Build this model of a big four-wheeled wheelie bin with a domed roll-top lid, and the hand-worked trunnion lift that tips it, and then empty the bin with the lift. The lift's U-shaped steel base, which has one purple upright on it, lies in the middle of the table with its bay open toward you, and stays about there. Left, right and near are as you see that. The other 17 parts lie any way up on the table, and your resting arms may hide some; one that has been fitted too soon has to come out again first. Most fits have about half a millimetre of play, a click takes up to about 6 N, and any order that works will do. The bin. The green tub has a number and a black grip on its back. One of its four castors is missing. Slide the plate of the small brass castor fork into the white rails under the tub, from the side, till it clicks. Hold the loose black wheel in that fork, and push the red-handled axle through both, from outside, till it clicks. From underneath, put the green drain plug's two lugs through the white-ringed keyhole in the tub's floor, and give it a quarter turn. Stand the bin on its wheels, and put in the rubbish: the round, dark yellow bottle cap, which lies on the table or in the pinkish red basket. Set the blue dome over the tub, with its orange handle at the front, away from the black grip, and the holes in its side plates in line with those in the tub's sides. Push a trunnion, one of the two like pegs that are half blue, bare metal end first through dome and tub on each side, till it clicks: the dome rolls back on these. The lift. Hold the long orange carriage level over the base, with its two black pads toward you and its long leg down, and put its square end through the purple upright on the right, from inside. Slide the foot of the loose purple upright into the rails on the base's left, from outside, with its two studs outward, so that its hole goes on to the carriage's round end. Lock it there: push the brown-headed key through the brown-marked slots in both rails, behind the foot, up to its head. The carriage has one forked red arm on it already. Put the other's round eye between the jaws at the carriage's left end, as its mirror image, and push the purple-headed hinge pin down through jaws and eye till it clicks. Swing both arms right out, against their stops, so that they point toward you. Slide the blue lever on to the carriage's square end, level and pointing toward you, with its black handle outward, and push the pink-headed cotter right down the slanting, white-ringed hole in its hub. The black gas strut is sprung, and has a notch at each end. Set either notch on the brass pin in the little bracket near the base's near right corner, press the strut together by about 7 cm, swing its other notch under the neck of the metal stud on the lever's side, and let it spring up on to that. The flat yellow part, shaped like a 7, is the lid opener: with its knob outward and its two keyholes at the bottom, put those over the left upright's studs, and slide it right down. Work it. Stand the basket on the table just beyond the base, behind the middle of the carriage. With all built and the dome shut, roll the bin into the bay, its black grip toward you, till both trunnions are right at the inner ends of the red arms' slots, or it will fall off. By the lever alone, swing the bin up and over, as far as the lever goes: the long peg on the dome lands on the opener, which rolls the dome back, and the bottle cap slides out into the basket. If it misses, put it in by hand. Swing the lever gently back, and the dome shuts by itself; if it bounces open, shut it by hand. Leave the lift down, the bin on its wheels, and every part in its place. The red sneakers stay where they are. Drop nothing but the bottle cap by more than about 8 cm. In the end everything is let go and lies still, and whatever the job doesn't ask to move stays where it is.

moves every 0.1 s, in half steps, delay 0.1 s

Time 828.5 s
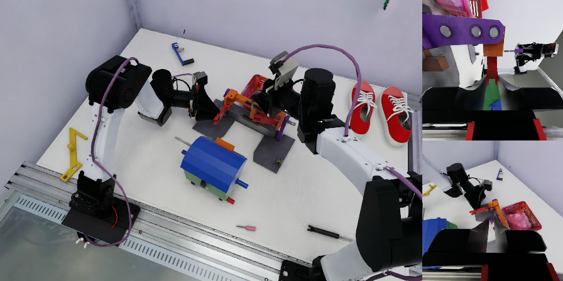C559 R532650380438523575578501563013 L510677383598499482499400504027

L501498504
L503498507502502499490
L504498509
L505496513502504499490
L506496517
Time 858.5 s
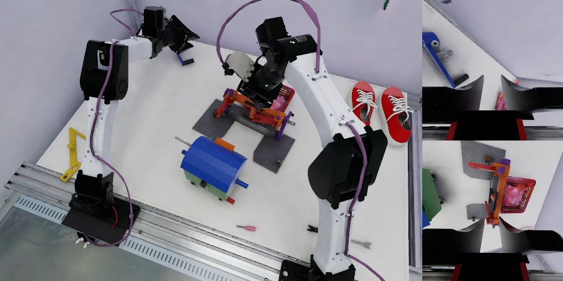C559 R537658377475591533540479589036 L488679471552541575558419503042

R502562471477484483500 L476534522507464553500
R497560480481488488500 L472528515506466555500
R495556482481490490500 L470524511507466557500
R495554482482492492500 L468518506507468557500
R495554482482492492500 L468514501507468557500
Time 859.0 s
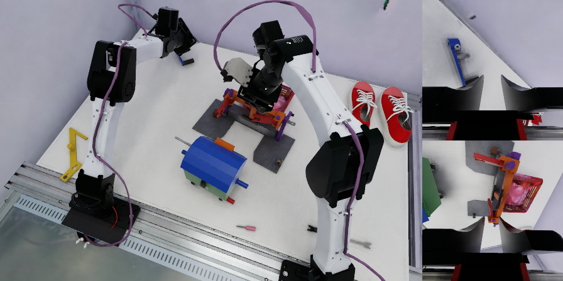C559 R537660376477593529537480591036 L485683472527551582576437514042

R495552481482492492500 L464512495505470558500
R495550481484492491500 L460506492503470559500
R495550482484492491500 L459498488504472561500
R495550482482492492500 L459494481504472561500
R495550482483492494500 L460492479503474559500
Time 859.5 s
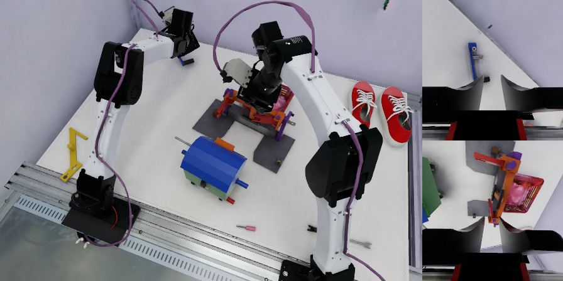C559 R537660376478593529536480591036 L480685470496554584590465527042

R497550482483492494500 L461490476502474555500
R497548482485492493500 L464486479502476551500
R498548484484492491500 L467484480503478546500
R498548484484492491500 L471500485502482538500
R498546484485492493500 L476512492502486527500
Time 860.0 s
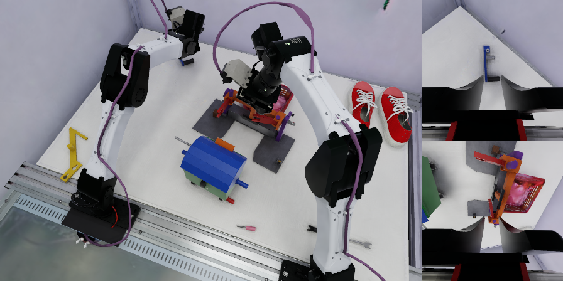C559 R537661376478593529536481591036 L475683466474550582593489536042

R498546484485492493500 L480520499501490521500
R496546484485492493500 L485516501502492516500
R498546484485494493500 L491512504504494511500
R498546484485494493500 L493508505505496509500
R498544484485494493500 L497506508507496506500
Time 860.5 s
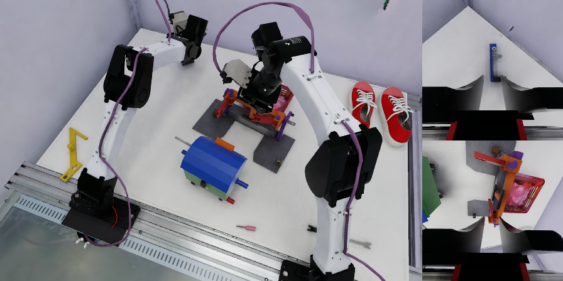C559 R537661376478593529536481591036 L473687466468550581592496538042

R498546484485494493500 L497506508507496506500
R498546484485494493500 L496510506507496506500
R498546484485494493500 L495512504505496507500
R498546484485494493500 L495506504506496504500
R498546484485494493500 L494504502504496505500
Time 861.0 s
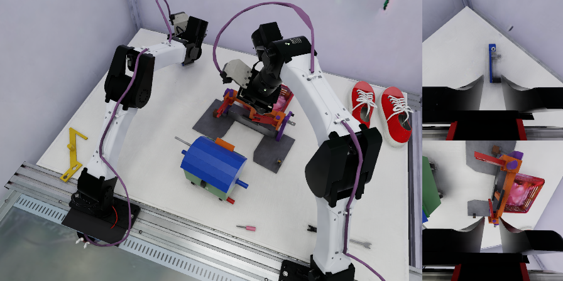C559 R537661376478593528536481591036 L473688466469549581592496538042

R496542484485494493500 L496504501504496505500
R497534486487494494500 L498506501504496505500
R499518487492496497500 L498506501504496505500
R503504490 L498504501504496505500
R503500490 L496504501504496505500
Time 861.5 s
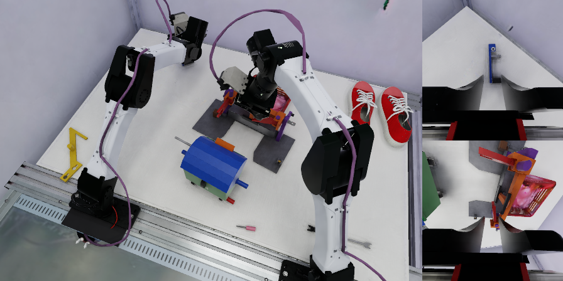C559 R536667375479595522533485593036 L473689467469549581592496538042

R502496493 L496502501504496505500
R502494493 L498502501504496505500
R502494493 L498502501504496505500
R502494493 L498502501504496505500
R502494493 L496502501504496505500
R502494493 L496500501504496505500
R502494493 L496500501504496505500
R502494493 L496498501504496505500
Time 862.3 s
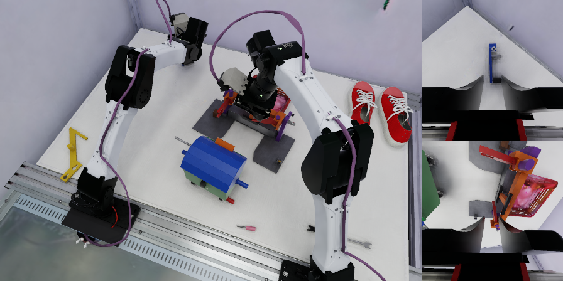C559 R537667375480595522533486593036 L473689467468549581592497538042

R502494495 L498498501504496505500
R500494496 L496498501504496505500
R501494497 L496498501503498503500
R502494499 L497498503
R500492500
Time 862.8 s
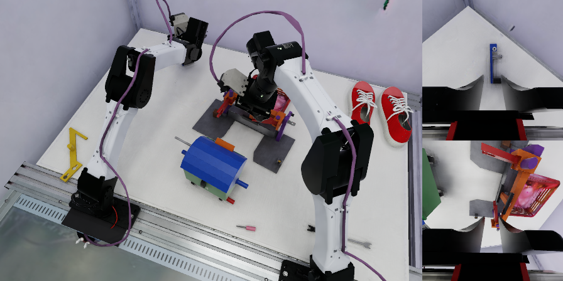C559 R537667374480596521533487594036 L473689467467549581592497539042

R500492500
R500492500
R500492500
R500492500
R500492500
R500492500
R500492500
R500492500
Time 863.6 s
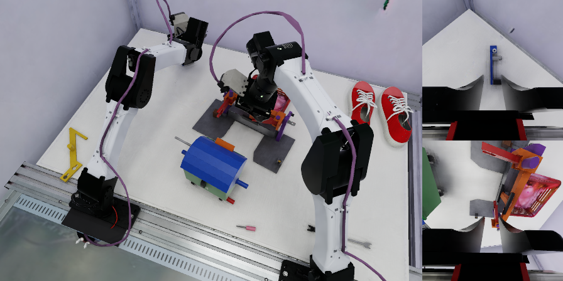C559 R537667374480596521533487594036 L472689467466547582592497540042

R500492500 L501502497
R499490503 L501504497
R499490503 L501504497
R499492503 L499506498500500500494
R499494503 L500508500500500500494
R497498503 L499514503
R496504506 L496522506
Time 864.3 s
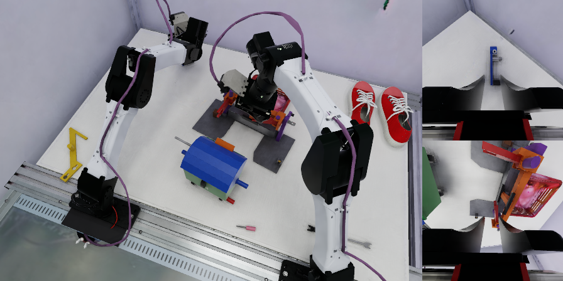C559 R537668373480596520533487594036 L472688468466546582592497540037

R495508508503498503500 L495526508
R492508512506498504500 L493526511
R490512514506498504500 L495520515
R491512516506498504500 L493512522
R490508519508498505500 L491504527
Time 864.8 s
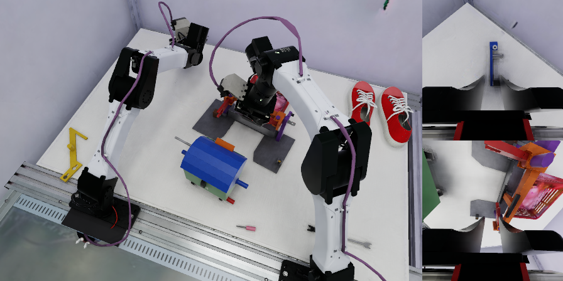C559 R537671373481596518532489594036 L472695468465547581592499540037

R488510519508500505500 L489498532
R489512517506500504500 L491498531
R487516518506500504500 L494496530
R487518516504500505500 L498494529503502497500
R488520513 L501494525
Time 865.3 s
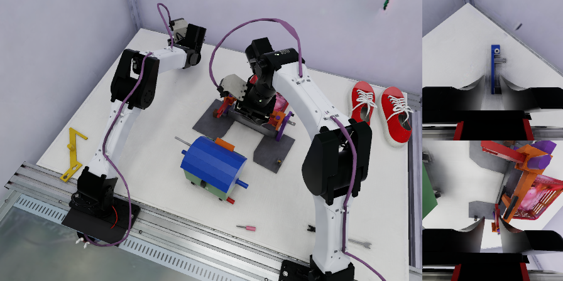C559 R537672374481596521532486594036 L470697472464546581591500541037

R487520511 L501494521503504497500
R487520511 L500494517
R487520499501496504500 L497492516
R485520484503492501500 L499492515500504496500
R487520477503488501500 L501492515500504496500
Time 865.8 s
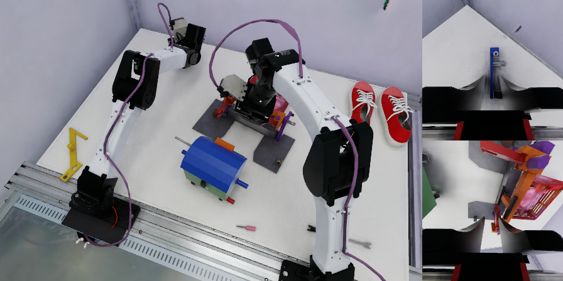C559 R537672374480595523531484594036 L469698474463545581591500541037

R489520470500486500500 L502492512500504494500
R492520469498486501500 L504492509500504494500
R497520469496486500500 L504494509500504494500
R501518468496486500500 L504494509500504494500
R502518467496486500500 L504492509500504494500
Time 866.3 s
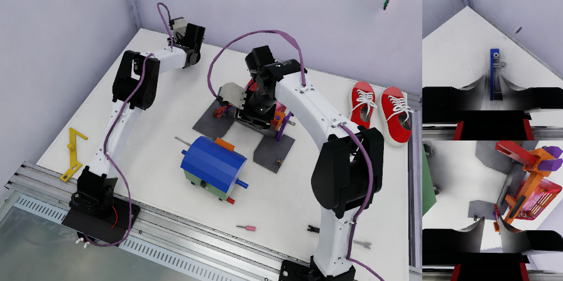C559 R537672370480595525524480595036 L469698474463545581591500541037

R506518466493488498500 L504492509500504494500
R510518464493488498500 L504494509500504494500
R511518468493488498500 L504492509500504494500
R514514469496486500500 L505492509500504494500
R514496480503486501500 L505492509500504494500
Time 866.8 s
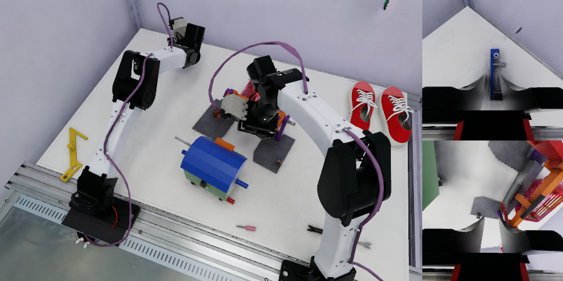C559 R539677363482596519515484598036 L469698474463545581591500541037

R515486488508486503500 L505492509500504494500
R515484494510486503500 L505494507500504494500
R515488501510486503500 L505494507500504494500
R513492506508490503500 L503494507
R510494509507494506500 L502494506
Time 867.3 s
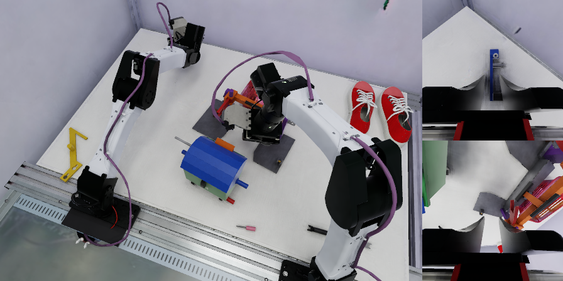C559 R541676358482597519505482598036 L469698475464545582591499541037

R508492510505498507500 L502494506
R504492511505500507500 L502494506
R504490509505500507500 L504494505
R504490509505502507500 L504494505
R503490507505502507500 L504494505
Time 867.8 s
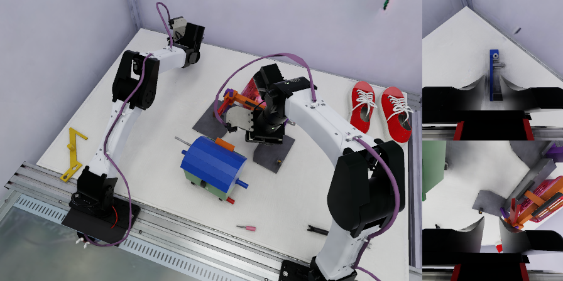C559 R543676358482597519503482598036 L469698475464545582591499541037

R503492507505502507500 L501496504
R501492508505502507500 L501496504
R502492510505502507500 L503496503
R501492513505502507500 L503496503
R497492514505502507500 L501496504
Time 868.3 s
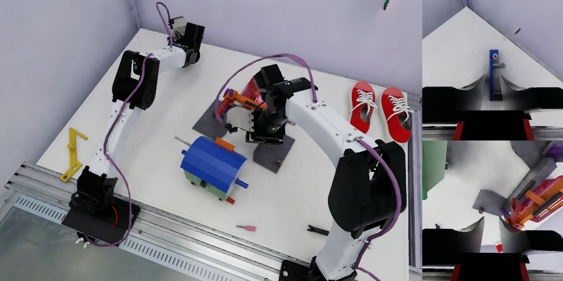C559 R543676358482597519503481598036 L469698475464545582591499541037

R493492515505502507500 L503496503
R490492519505502507500 L501496504
R486492520505502509500 L503496503
R489492521505504507500 L503496503
R489492521505504507500 L501496504
R489490521505504507500 L501496504
R491492521505504507500 L503496503
R491492521505504507500 L503496503
R490494519503504507500 L501496504
R490492519503504507500 L503496503
R490492519503504507500 L503496503
R490494519503504507500 L501496504
R490496519503504507500 L503496503
R491496516503504507500 L503496503
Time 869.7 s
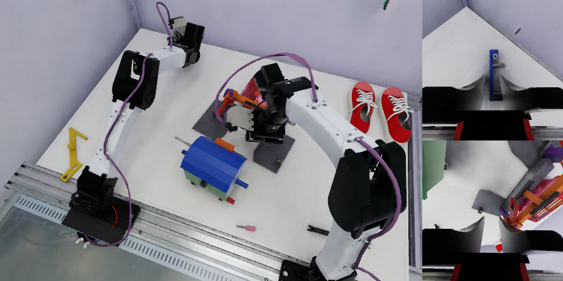C559 R543675359482596520503481598036 L469698475465545582591499540037

R491496516503504507500 L503496503
R491496516503504507500 L501496504
R491496516503504507500 L503496503
R491496516503504507500 L501496504
R491496516503504507500 L501496504
R493498515502502506500 L501496504
R495502510 L501494504
R498506505 L501496502
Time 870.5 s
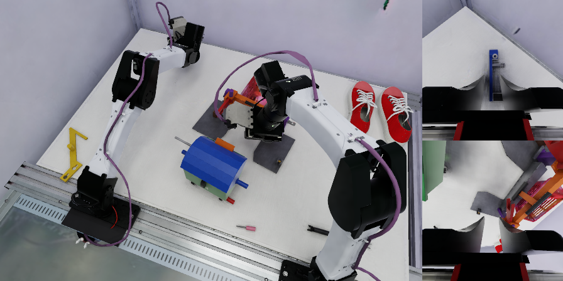C559 R541674360479595522504479598036 L469697475465546582592498540037

R500506504 L501496502
R501506504
R501506504
R501506502
R501506502
R501506502
R501506504 L501496502
R501506502 L501496502
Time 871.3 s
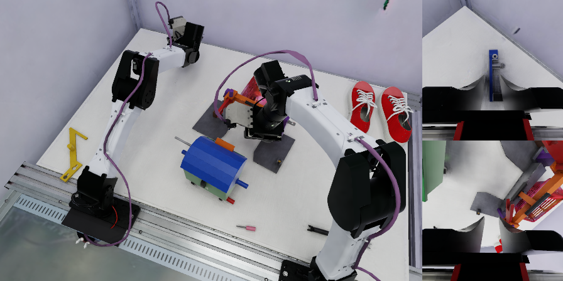C559 R541674360479595521504479598036 L469698475466546582592498539037

R501506502 L503494501
R501504502 L503496501
R501504502 L502496499
R501500502 L502496499
R501494502 L503496501
R501482502 L503496501
R501476497 L503496501
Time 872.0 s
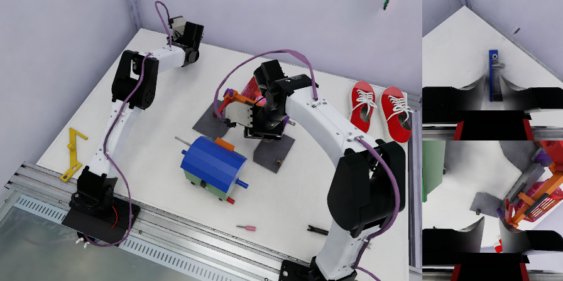C559 R541673361479595522504478597036 L469698475466546582592498539037

R503472497 L503496501
R502470495493504498500
R500482504490510502500
R499496515488516502500
R500512522486520503500
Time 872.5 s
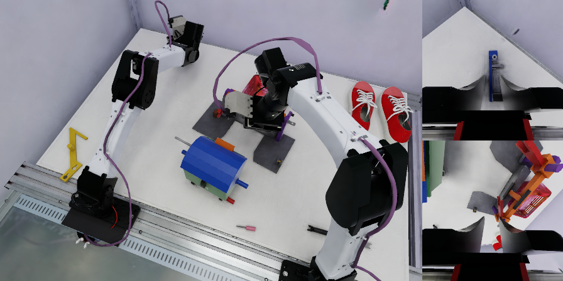C559 R539665365478594525506476597036 L469697475466546582592498539037

R498520524486520503500
R500524522486520503500
R499526520489518504500
R500534511491512504500
R500542504492508501500
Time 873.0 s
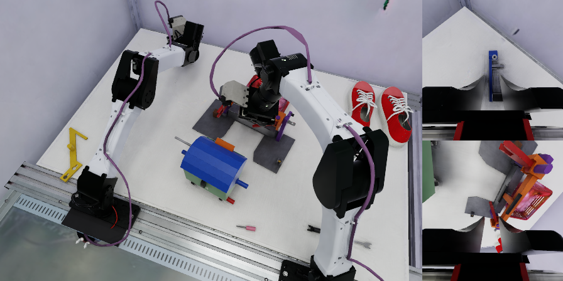C559 R538669371478595523516480597036 L470697475466546582592498539037

R499542503496506500500
R497544503496504501500
R498546501496504500500
R501542502
R500538500
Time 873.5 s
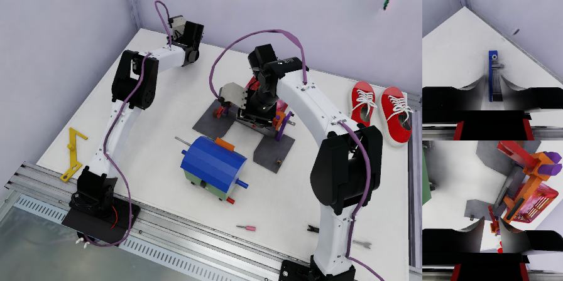C559 R537673372478595523518481597036 L470697475466546582592497539037

R501534497
R503528497
R504524494495502498500
R506524481495500498500
R507524467495498498500
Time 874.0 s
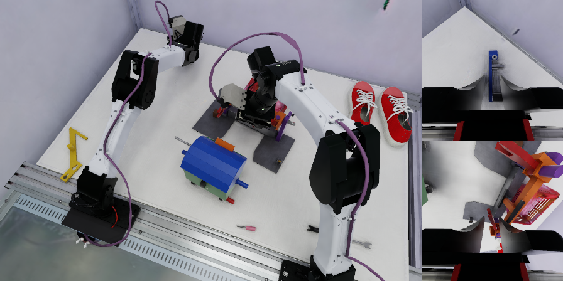C559 R537675373477595524518480596036 L470697475466546582592497539037

R507522463495496498500
R507502467499494498500
R505486473504492499500
R505486473504490499500
R506486470504488499500
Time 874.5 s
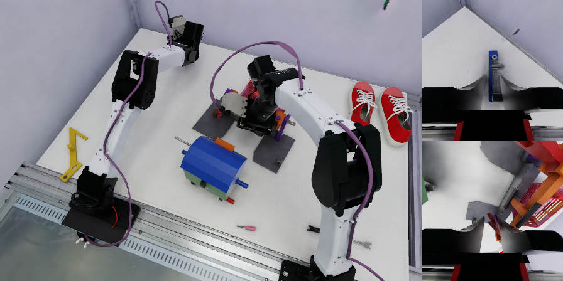C559 R538680369478595521517483597036 L470697475466546582592497539037

R508488469504488499500
R508488469504486499500
R509490469504486499500
R510490470503486497500
R513492472503488497500
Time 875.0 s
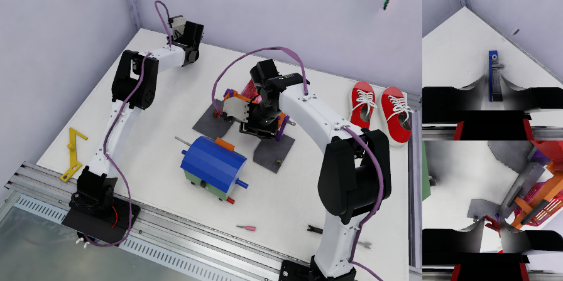C559 R539679366478595522512481597036 L470697475466546582592497539037

R510492477501490497500
R514494475501490497500
R515494473499490498500
R515496473499492498500
R512494476499492498500
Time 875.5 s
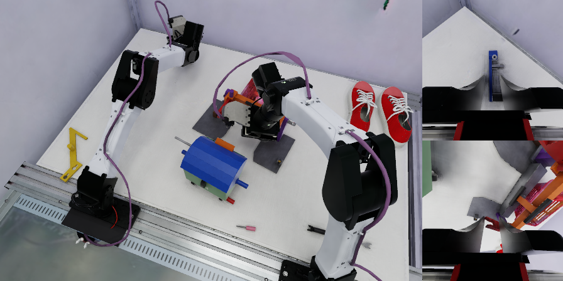C559 R540679364478595522508479598036 L470697475466546582592497539037

R514494480
R514496482
R514496482
R514496482
R514496482
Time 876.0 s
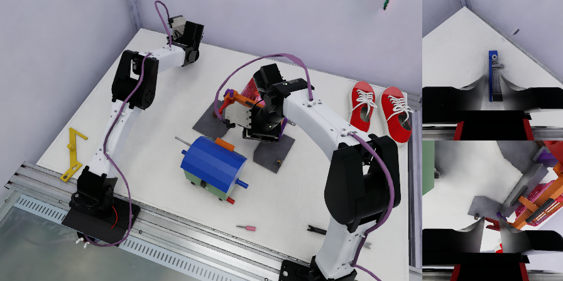C559 R541679363477595522506479598036 L470697475466546582592497539037

R513496482
R513496482
R513496484
R513496484
R513496484
R513496484
R513496484
R511496485
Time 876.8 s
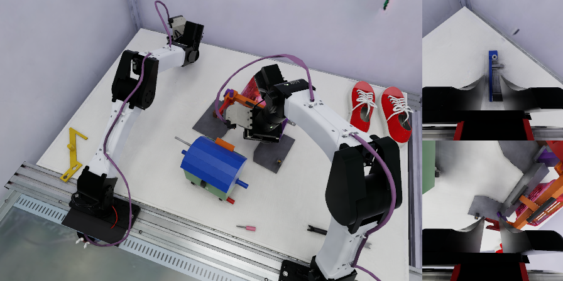C559 R541679362477595522505479598036 L470697475466546582592497539037

R508496488
R507498491
R507502491
R507502491
R507502491
R507502491
R507502491
R507502491
R507502491
R507502491
R506502493
R507502495
R507502495
R505502496
R505502496
R505502496
R505502496
R505502496
R507502495
R503502497 L500500500500500500464
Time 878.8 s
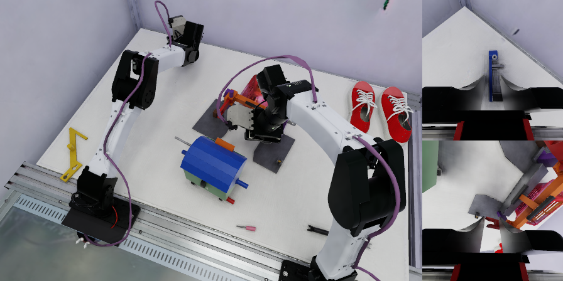C559 R541678362476595522504478597036 L470697475466546582592497540037

R499502496 L500500500500500500464
R500484494 L500500500501500502476
R505466490 L500500500500500500495
R507440478 L500500500500500500494
R507414467496502501500 L498500501500500500494
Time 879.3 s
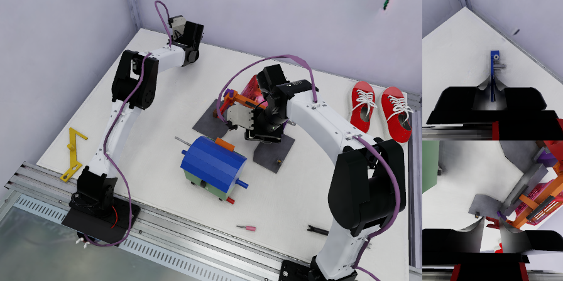C559 R541676361476595521504479598036 L469697475466546582592498540007

R508420471
R497438452498504505500
R483464438498506511500
R469480424497506516500
R467488442497506516500
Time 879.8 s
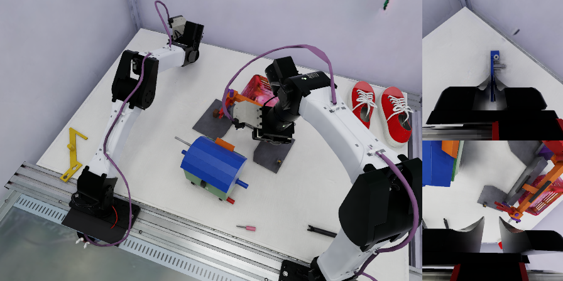C559 R545665350477595519507482598036 L469697475466546582592498540007

R455492442499504520500
R450498442498502524500
R448506426495502526500
R449498451500502523500
R449500455501502525505
